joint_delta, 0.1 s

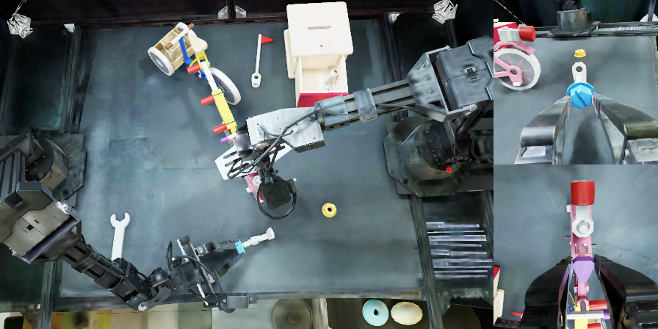R joints 7 14 0 -4 73 -104, -37 -37 124, 6 4 -100, -40 92 1, 23. L joints -48 45 15 -77 -79 34, -209 3 38, 41 -91 -6, -91 -40 -8, 24. Camera -290 -27 914, 30 0 -95, -3 -100 -1

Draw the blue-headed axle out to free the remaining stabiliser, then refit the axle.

R500500500500500500477 L505464576514494456476
